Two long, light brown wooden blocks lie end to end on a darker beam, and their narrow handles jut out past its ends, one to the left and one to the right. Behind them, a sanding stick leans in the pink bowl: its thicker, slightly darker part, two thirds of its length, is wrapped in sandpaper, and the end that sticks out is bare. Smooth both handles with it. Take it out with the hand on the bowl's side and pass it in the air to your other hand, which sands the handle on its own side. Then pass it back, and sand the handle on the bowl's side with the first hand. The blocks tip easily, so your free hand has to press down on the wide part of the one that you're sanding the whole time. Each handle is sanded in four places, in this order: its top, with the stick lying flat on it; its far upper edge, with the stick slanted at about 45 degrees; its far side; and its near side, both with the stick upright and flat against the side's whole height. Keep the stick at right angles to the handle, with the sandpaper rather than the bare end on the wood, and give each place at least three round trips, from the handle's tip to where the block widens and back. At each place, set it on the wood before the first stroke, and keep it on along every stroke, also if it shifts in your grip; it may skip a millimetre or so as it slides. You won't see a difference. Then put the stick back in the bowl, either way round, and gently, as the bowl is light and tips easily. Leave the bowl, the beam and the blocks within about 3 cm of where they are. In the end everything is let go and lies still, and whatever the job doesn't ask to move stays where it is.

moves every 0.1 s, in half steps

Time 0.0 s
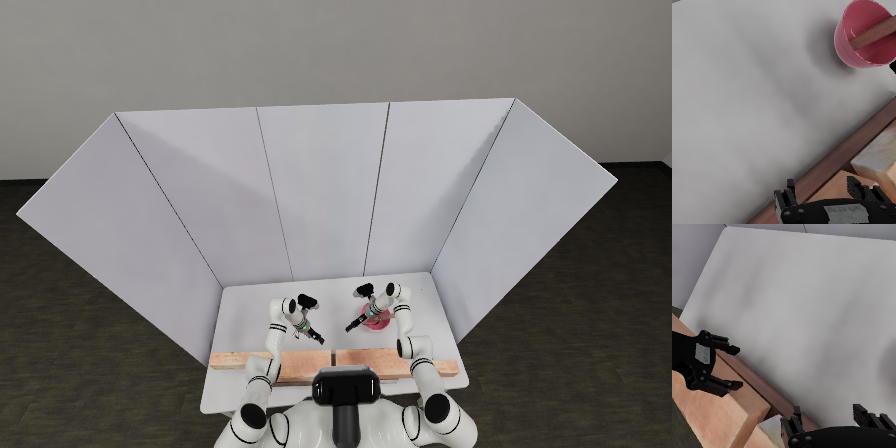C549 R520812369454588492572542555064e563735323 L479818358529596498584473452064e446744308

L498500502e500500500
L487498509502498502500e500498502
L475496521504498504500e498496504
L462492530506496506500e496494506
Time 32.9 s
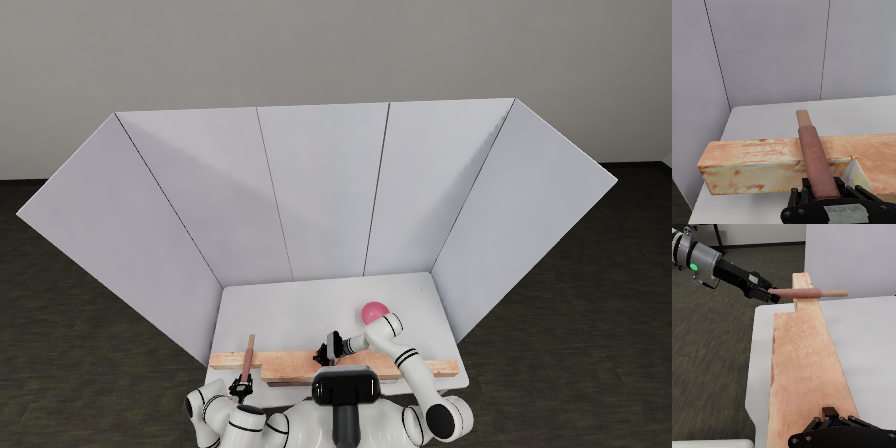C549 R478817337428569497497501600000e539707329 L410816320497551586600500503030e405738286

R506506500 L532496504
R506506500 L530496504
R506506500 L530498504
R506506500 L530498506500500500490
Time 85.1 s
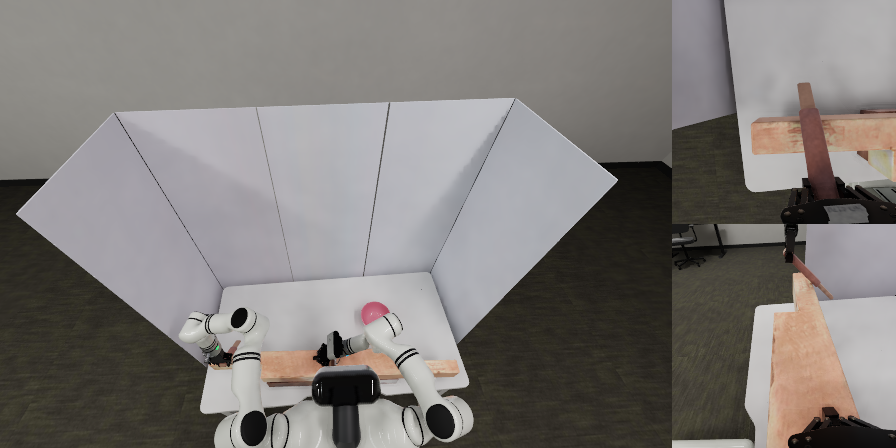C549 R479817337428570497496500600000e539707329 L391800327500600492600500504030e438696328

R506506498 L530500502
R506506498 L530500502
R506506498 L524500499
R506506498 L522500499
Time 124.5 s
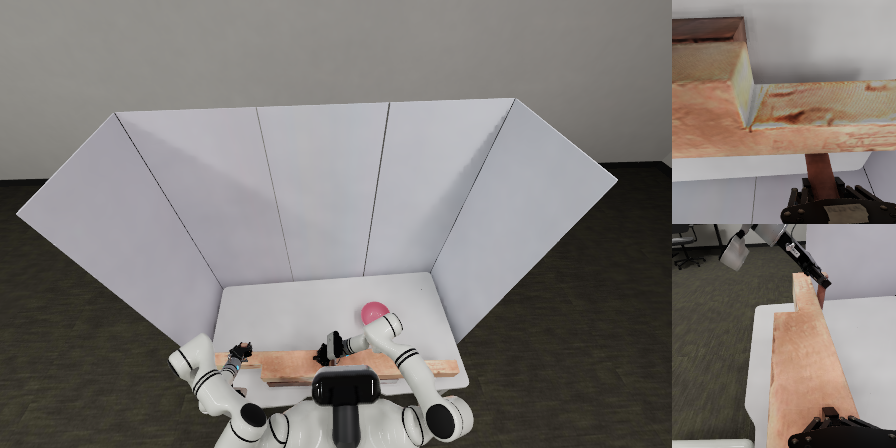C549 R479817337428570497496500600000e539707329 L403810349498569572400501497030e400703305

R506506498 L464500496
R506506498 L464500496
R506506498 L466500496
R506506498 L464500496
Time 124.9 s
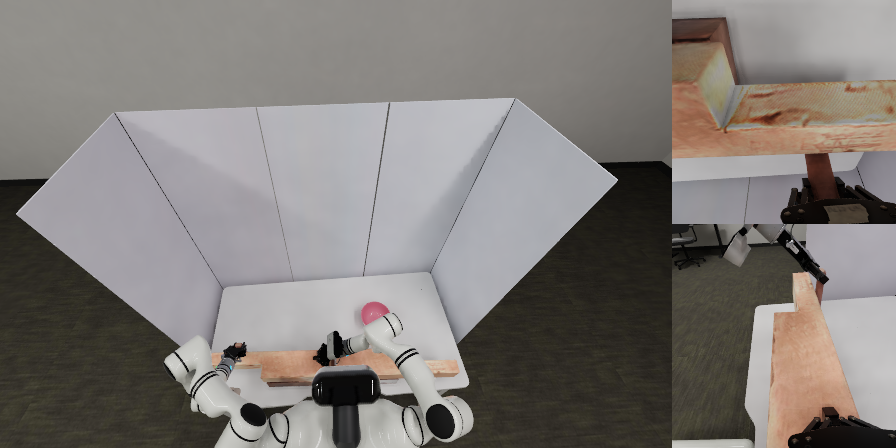C549 R479817337428570497496500600000e539707329 L397810349498569572400501497030e398702304

R506506498 L474500497
R506506498 L474500497498500502490
R506506498 L470500496
R506506498 L462498496
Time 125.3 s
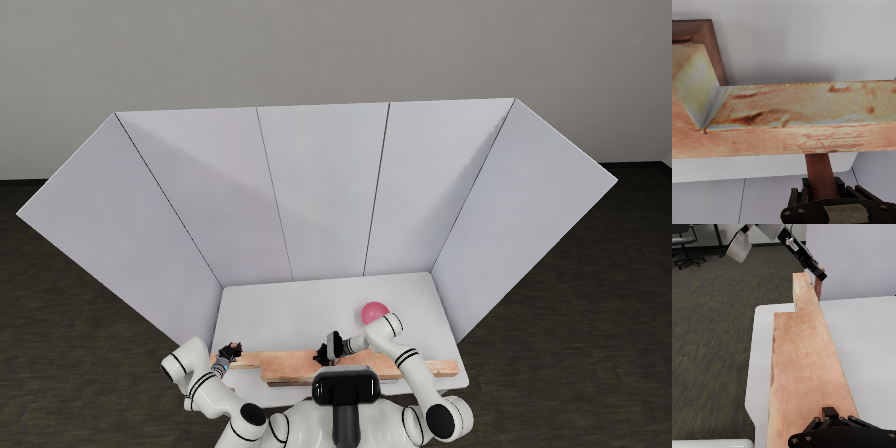C549 R479817337428570497496500600000e539707329 L393810349498570572400501497030e397701302

R506506498 L464500496
R506506498 L466500496
R506506498 L466500496
R506506498 L464500496
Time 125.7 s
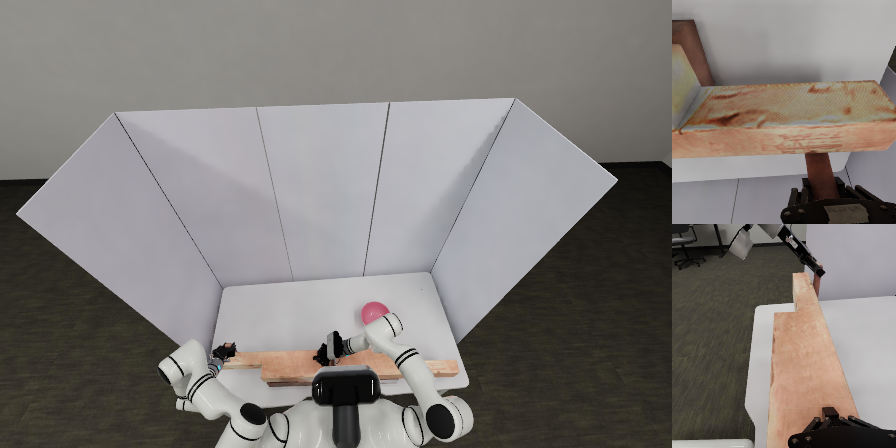C549 R479817337428570497496500600000e539707329 L387810349498570572400501497030e396701301

R506506498 L464500496
R506506498 L476500495
R506506498 L476500497498498502490
R506506498 L470500496
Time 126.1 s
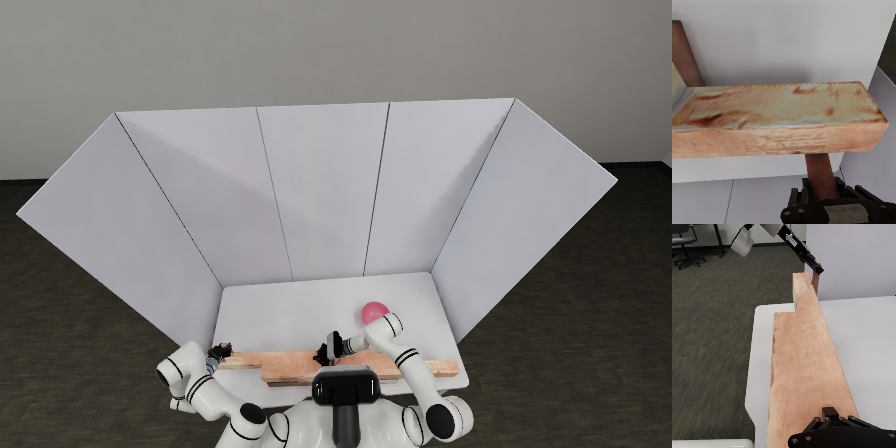C549 R479817337428570497496500600000e539707329 L383810349498570571400501497030e396701300

R506506498 L464500496
R506506498 L464500494
R506506498 L466500494
R506506498 L466502494
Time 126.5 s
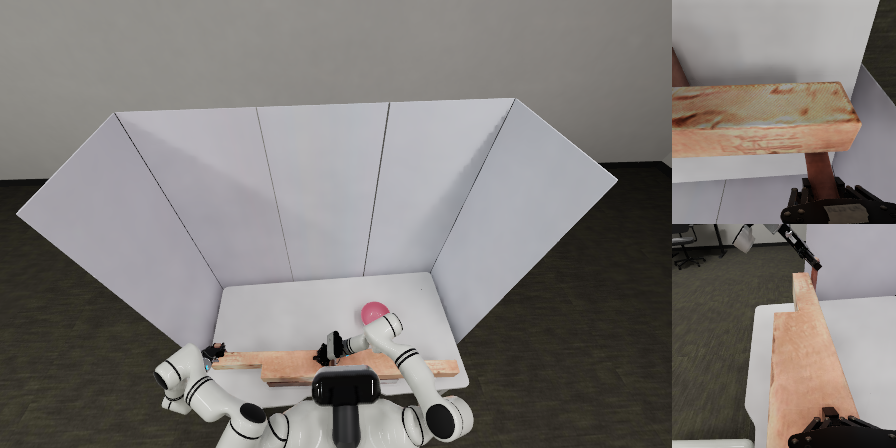C549 R479817337428570497496500600000e539707329 L376810348497570571400500496030e395702298

R506506498 L468502496498500500490
R506506498 L470502494
R506506498 L480502495
R506506498 L502504498496500502490
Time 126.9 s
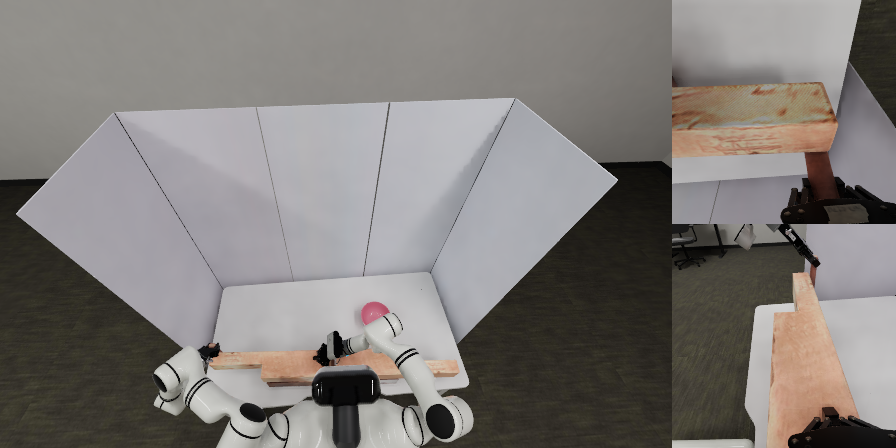C549 R479817337428570497496500600000e539707329 L371810348497571571400500497030e394703297

R506506498 L522504503
R506506498 L516500503
R506506498 L512498503
R506506498 L518498503
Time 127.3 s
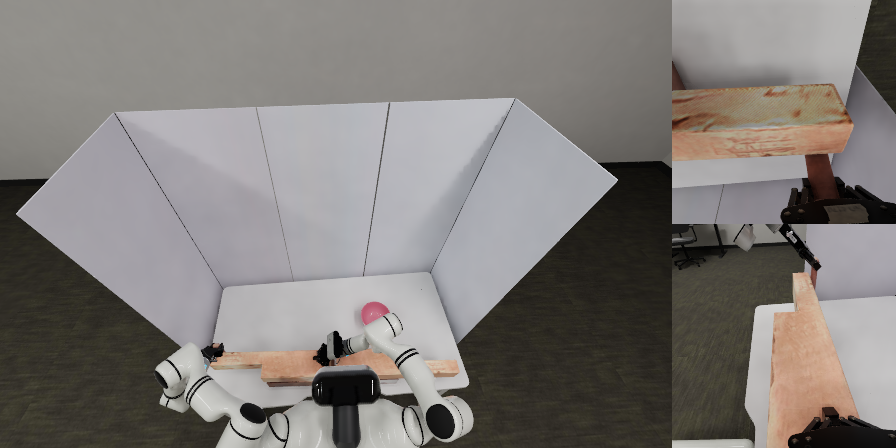C549 R479817337428570497496500600000e539707329 L374810348497572570400499497030e395702299

R506506498 L526498503498500498490
R506506498 L526498503
R506506498 L524496501
R506506498 L526498501
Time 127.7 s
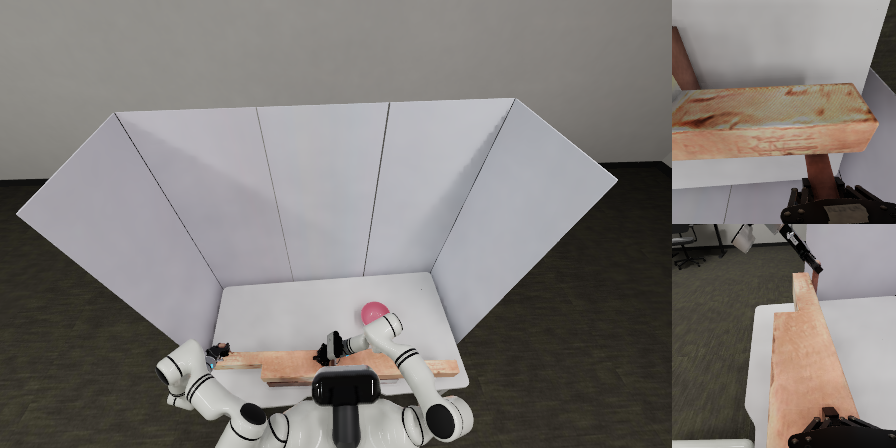C549 R479817337428570497496500600000e539707329 L381810348498573569400500498030e396700300

R506506498 L524498501
R506506498 L520498503
R506506498 L520498503
R506506498 L524498503
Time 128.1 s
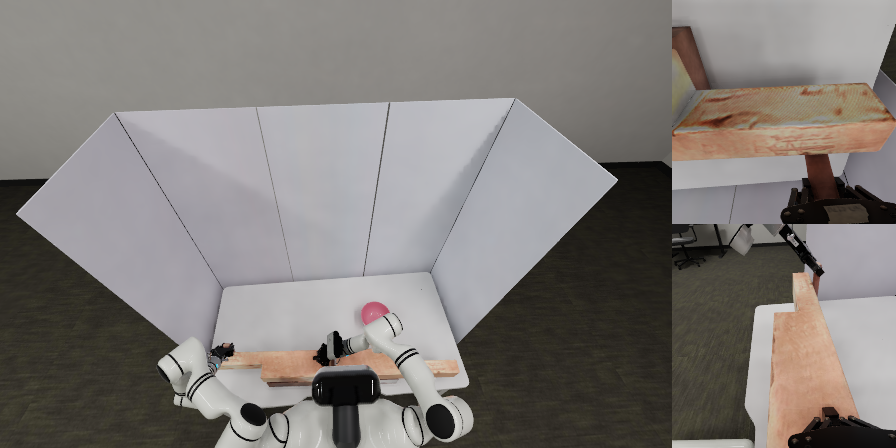C549 R479817337428570497496500600000e539707329 L385810349498573569400500497030e397699301

R506506498 L528498504500498500490
R506506498 L530498504
R506506498 L532498504
R506506498 L530500502
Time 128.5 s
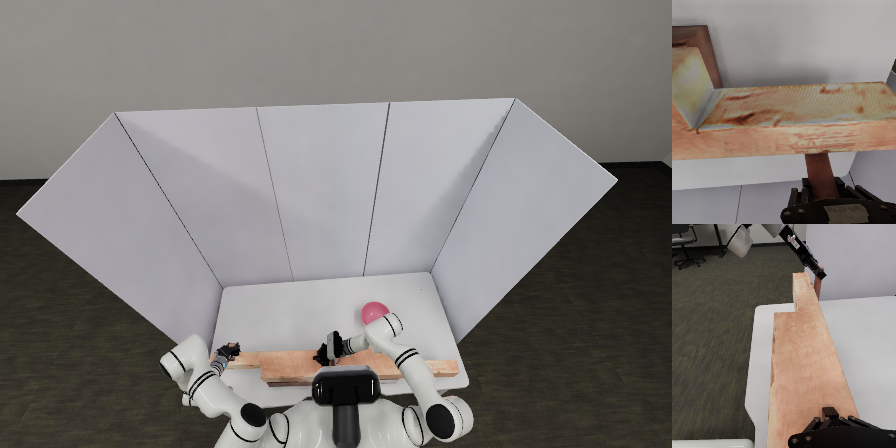C549 R479817337428570497496500600000e539707329 L392810349497573568400499497030e398698303

R506506498 L530500502
R506506498 L524500503
R506506498 L524500503498500498490
R506506498 L526500503
